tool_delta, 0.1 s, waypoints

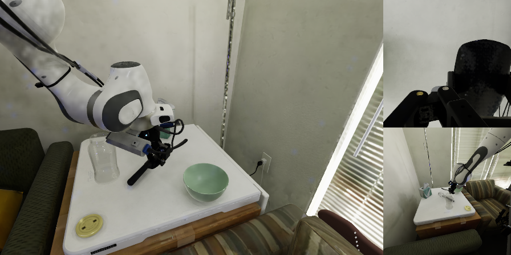R -106 400 543, 14 97 21, -86 1 51, 52. Camera 484, 2 44 90, 100 -4 0

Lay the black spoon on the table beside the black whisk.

R505487513499500490460
